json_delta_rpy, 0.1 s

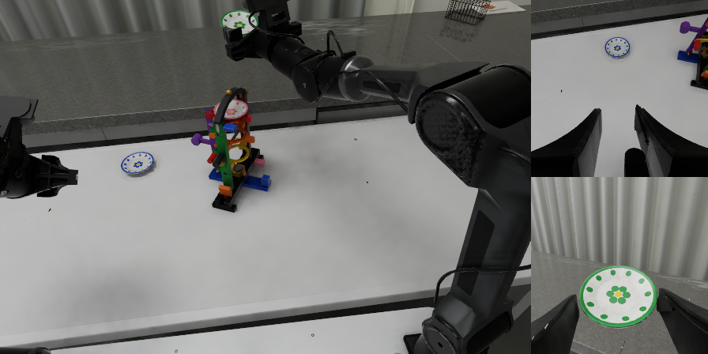R 506 -47 317, 90 44 -5, 44 -89 4, 69. L 240 263 226, 70 -5 -71, -13 -99 -6, 32. Camera -172 -31 582, 72 -4 -70, -9 -99 -4

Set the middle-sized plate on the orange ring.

{"right": {"position": {"x": -3.1, "y": -4.5, "z": -3.3}, "rotation": {"roll": -0.9, "pitch": 0.5, "yaw": 0.2}, "grip": 0.62}, "left": {"grip": 0.33}}
